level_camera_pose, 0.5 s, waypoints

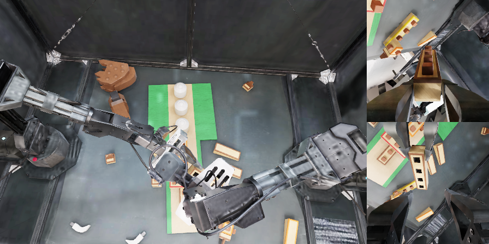R 74 608 131, 17 89 42, 60 -43 67, 50. L 40 684 179, 81 45 -38, 59 -57 57, 31. Camera 867, 1 90 44, 100 -1 0
R519652283517589542560457567050 L510671295581545462559443557031

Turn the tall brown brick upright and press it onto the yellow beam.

R517639286504599516581487557049 L509664296587547484549419533000
